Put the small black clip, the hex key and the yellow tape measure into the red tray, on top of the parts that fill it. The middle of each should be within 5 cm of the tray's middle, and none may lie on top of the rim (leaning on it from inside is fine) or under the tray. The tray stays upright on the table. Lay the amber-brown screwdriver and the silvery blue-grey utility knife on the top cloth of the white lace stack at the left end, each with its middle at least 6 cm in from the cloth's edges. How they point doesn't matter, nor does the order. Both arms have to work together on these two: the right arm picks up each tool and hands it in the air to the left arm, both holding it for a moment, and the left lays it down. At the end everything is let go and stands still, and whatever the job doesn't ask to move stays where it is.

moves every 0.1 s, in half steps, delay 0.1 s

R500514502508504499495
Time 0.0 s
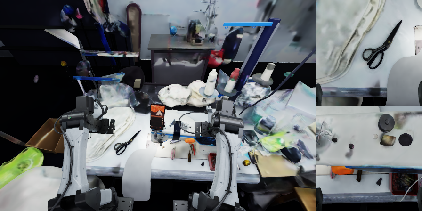C546 R558644344505588548600499493098 L429644353501587550600502496098

R500526504514506497495
R493556493520512496490
R489566487528514495490
R482588484530516497490
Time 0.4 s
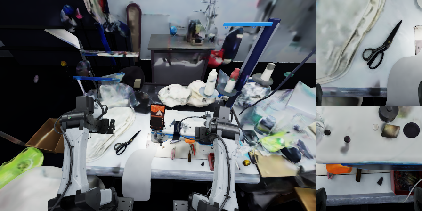C546 R557653342506587549599499490088 L429644353501587550600502496098

R485596488532518497490
R484604498532520497490
R484606504532520499490
R485604514532520499490
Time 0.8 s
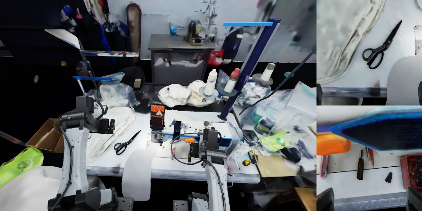C546 R553675334510584554599499484073 L429644353501587550600502496098

R488604521534520500490
R487596526530518501490
R487590528528516501490
R489564525522512500490
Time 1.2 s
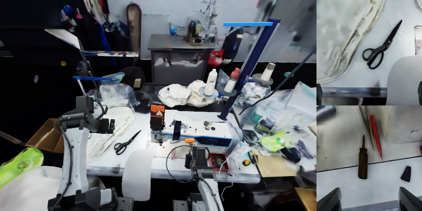C546 R548698332513580558598499479058 L429644353501587550600502496098

R490550519518508500490
R495524513510504499490
R498514504504502500490
R501500506504502500492
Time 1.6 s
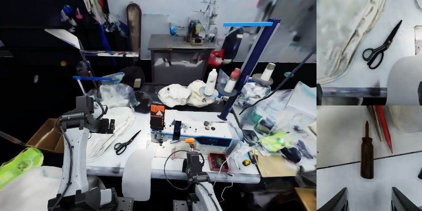C546 R546708332514579560598500478043 L429644353501587550600502496098

R501498506
R500498504
hold
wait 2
R501502526510504499500
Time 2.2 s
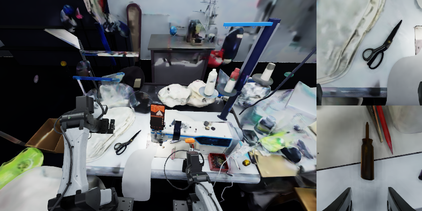C546 R546708332514578560597500478037 L429644353501587550600502496098

R501502548518506500500
R502514552516506500500
R501516550514504500500
R503514544512502501500
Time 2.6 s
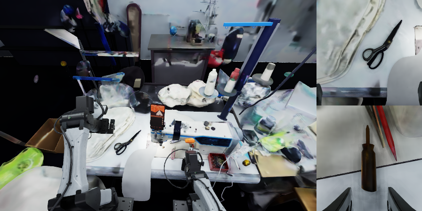C546 R547713336516578561597499476037 L429644353501587550600502496098

R504514536508500499500
R504510522504500500500
R503508506500500500500
R504502500
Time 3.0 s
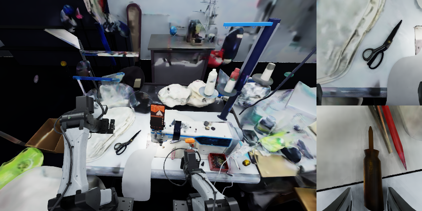C546 R546717339516578561597499475037 L429644353501587550600502496098

R504502498
R504500498
hold
R502498500500500500495
R502498500500500500495
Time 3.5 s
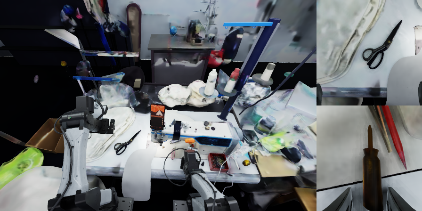C546 R547717339516578561597499475037 L429644353501587550600502496098

R502500500500500500490
R502500500500500500490
R500500500500498500490
R498500500500498500490
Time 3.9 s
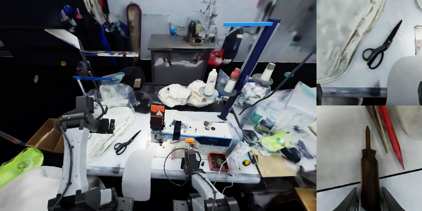C546 R547717339517578561597499474023 L429644353501587550600502496098

R498500500498498500490
R498502500498498500491
R498502500498498500492
R498502500498500500495
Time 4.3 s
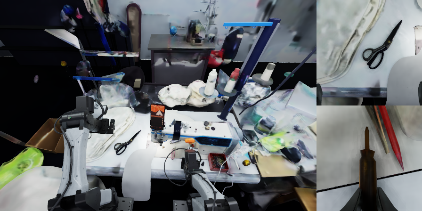C546 R547717339517577561597499475016 L429644353501587550600502496098

R498500500498500500495
R498498462488500497505
R498494424477502496500
R485474415483490490500
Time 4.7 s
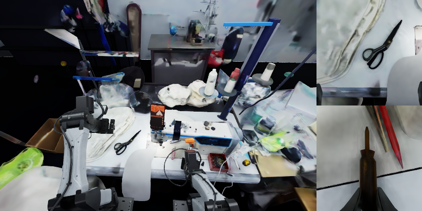C546 R547716337516578560597498475016 L429644353501587550600502496098

R474460426492478485500
R456454450506458479500
R448452469515446474500
R434448487527434469500
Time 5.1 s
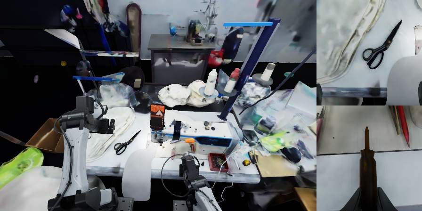C546 R540709329508575565600495493016 L429644353501587550600502496098

R427448498534430464500
R418448507542428463500
R415450515549428465500
R410448522553428466500 L520510498501520494495
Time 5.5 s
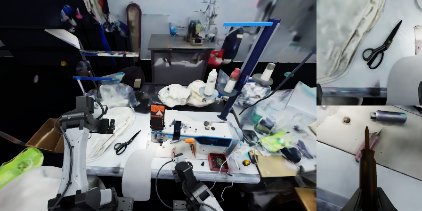C546 R525701328488563577593480531016 L429644353501587550600502496098

R404440524559426470500 L542520498502538486495
R396434521562422473500 L565542489503562475490
R389434516562418475500 L580550481505576469490
R387432512564418475500 L588558473506584465490
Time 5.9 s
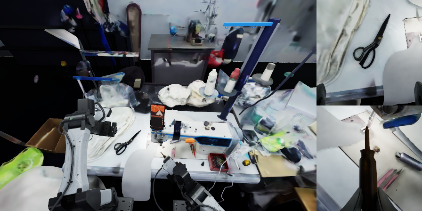C546 R512697330467549580570456556016 L434650352514588546598495479088

R384428508566416477500 L591560470508588463490
R386426510570416478500 L589564468508588461490
R389422512573416482500 L587564469508586461490
R395428519575418482500 L585568471506584459490
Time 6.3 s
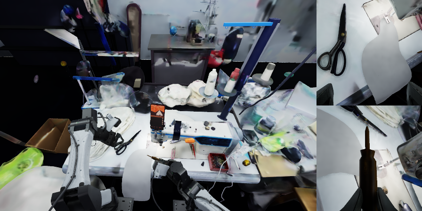C546 R497694331443541571535434566016 L446663347544584532580479444074

R398428523577420484500 L583572471504584459490
R405426532571426488500 L579568469500578460490
R412432538568434493500 L577562468498570462490
R433442535552450496500 L563544471497552468491
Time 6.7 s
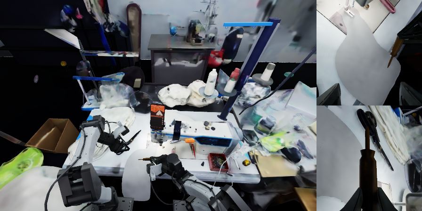C546 R485696335425538555501419558016 L455677344564576508549466420059

R451462529538464498500 L549532473493538473495
R472470519522482502500 L532512480494520481500
R485478514510494503500 L521500486491508487500
R491480509505498506500 L517492486491502489500
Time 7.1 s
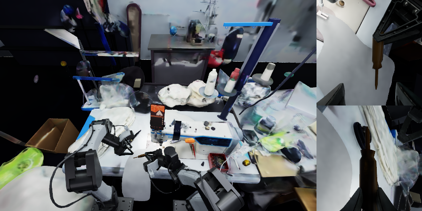C546 R479694339419534547489412546016 L461684341570571493531461413052

R493480509505500506500 L515490486491500489500
R493478509505500506500 L515490486491500489500
R493478509505500506500 L515490486491500489500
R493480509505500506500 L515490486491500489500
R493478509505500506500 L513492487491500491500
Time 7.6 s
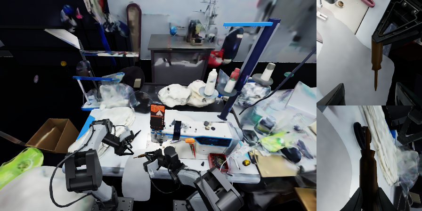C546 R479694340419534547489412545016 L461684341571571493530461413052

R493482507505500506500 L511494487493500493500
R494486505 L507496491495500494500
R496494502 L503498494
R498498500
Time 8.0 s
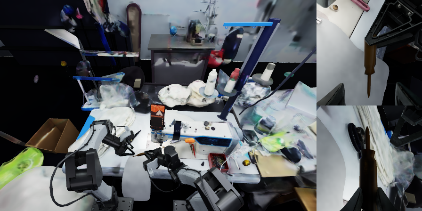C546 R478691341418532548491410543016 L463683340573568491529457414052

hold
hold
hold
hold
